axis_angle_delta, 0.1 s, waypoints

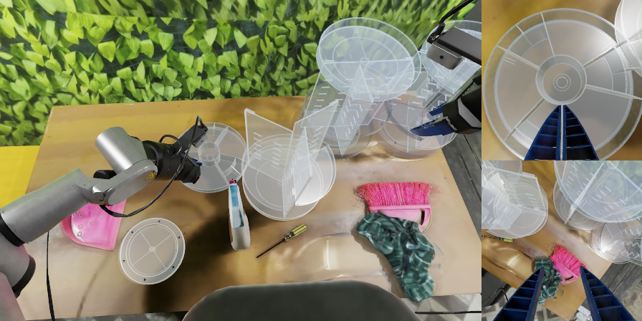R 396 -338 343, 29 12 -95, 61 -79 9, 49. L 495 108 26, 36 -38 -85, -73 -69 0, 2. Camera 128 5 754, 46 -3 -89, -6 -100 0

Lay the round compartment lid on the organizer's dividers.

right position: 0.0 0.0 0.0; rotation: -0.66 -0.67 -0.33 0.6; gripper: 5.0
left position: 0.3 0.7 1.1; rotation: -0.59 0.30 -0.75 0.4; gripper: 0.0
